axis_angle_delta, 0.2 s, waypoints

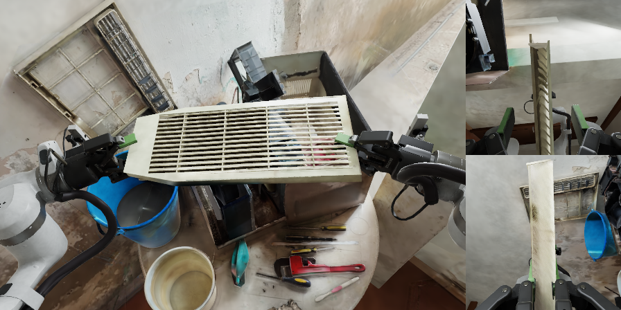R 402 -195 569, 51 86 0, 0 0 -100, 21. L 445 249 553, 33 -94 3, 0 3 100, 75. Camera 0 3 1140, 57 5 -82, -4 -100 -9

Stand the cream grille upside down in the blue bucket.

right position: 0.0 0.0 0.0; gripper: 0.0
left position: -0.2 0.2 0.1; rotation: -0.69 -0.55 0.48 0.2; gripper: 7.5
